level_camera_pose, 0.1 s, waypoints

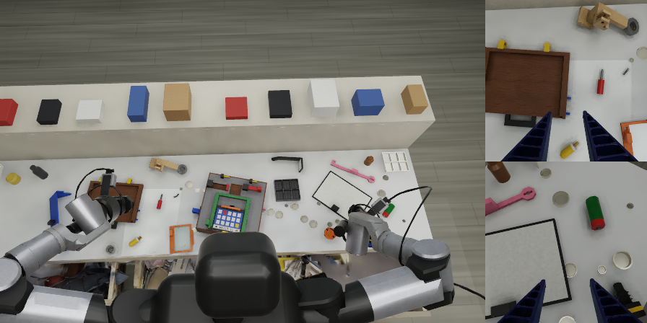R 482 1250 350, 46 77 45, 66 5 -75, 49. L -421 1147 377, -1 86 51, 100 0 3, 37. Camera 1341, 1 91 42, 100 -1 0
R620813337546577545566505425049 L395787344499586551600500503037

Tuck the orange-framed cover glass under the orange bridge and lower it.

R631813337547577544565504424049 L395787344499586551600500502037
